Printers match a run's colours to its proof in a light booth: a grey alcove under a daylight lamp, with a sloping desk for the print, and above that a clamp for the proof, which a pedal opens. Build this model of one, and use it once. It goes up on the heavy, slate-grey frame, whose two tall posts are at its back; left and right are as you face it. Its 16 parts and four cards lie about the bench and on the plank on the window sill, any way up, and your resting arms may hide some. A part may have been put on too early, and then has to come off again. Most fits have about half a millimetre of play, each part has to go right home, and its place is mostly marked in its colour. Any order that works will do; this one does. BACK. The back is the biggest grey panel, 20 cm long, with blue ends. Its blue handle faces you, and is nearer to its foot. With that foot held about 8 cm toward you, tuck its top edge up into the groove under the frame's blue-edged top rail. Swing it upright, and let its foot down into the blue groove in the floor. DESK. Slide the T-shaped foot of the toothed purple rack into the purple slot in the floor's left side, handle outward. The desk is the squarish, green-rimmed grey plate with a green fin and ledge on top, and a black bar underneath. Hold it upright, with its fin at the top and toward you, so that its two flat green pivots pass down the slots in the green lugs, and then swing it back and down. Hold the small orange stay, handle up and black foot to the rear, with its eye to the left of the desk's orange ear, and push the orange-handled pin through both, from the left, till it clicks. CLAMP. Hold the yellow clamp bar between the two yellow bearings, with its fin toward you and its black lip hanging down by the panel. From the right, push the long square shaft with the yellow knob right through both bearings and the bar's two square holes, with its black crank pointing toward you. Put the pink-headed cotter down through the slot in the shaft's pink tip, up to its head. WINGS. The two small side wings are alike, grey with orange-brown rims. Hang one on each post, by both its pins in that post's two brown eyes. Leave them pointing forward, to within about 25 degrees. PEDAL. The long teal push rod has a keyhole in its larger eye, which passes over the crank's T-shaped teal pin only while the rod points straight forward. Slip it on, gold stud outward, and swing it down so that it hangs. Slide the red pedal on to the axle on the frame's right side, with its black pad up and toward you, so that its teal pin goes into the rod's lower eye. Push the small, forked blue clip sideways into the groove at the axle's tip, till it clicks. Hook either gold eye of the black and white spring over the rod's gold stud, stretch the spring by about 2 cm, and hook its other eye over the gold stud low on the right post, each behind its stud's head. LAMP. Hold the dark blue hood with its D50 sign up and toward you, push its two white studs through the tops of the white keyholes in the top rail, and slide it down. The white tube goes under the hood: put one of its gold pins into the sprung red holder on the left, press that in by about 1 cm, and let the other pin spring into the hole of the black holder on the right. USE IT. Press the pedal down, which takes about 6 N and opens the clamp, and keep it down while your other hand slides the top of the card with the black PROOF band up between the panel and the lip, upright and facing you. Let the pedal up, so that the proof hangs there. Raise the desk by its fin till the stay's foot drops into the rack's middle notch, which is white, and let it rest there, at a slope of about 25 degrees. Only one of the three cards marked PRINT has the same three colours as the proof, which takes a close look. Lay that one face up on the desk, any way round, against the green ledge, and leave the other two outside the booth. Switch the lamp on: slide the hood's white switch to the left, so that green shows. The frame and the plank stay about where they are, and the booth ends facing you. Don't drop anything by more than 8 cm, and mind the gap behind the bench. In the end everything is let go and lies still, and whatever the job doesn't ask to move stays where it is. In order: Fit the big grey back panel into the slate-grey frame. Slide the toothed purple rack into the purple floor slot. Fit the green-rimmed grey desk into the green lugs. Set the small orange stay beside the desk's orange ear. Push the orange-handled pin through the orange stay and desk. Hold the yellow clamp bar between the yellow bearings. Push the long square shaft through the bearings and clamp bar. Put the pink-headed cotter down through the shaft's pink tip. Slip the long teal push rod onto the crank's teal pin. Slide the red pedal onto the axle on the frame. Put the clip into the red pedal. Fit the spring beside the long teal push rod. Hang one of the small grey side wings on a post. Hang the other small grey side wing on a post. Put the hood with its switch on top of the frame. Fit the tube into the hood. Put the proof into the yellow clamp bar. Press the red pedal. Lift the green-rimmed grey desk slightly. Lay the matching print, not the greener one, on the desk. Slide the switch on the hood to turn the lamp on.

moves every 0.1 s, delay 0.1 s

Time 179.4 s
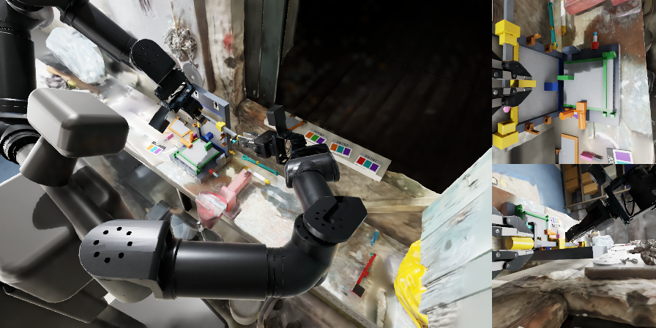C551 R498657407425533558564512576018e530613295 L461661433527592530425501566010e380558415

R497500502
R497500502
R497500502
R498500501
